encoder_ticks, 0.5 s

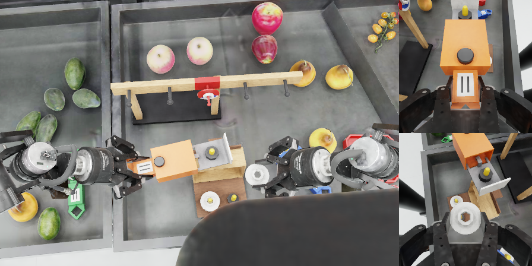R joints 42 -40 19 102 38 -30 -27, 283 -85 244, 9 59 -81, 99 -15 0, 51. L joints -59 45 15 -83 -55 -5 26, 311 168 205, 14 -65 -75, -98 -22 1, 39. Camera 101 48 1053, 33 0 -94, -1 -100 0
2529,1599,2261,3206,2479,1704,1737,51,1374,2556,2217,1103,1425,1987,2344,39

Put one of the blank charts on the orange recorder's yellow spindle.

2694,1617,2187,3057,2513,1768,1612,45,1332,2441,2202,1167,1416,2028,2377,0
